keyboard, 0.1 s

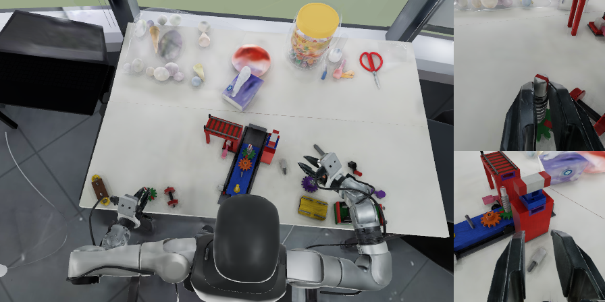R 240 834 319, -63 38 67, 73 0 69, 22. L -233 906 247, 30 28 91, 95 2 -31, 10. Camera 993, 2 92 39, 100 -2 0

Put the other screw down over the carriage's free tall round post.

L> a1 x10
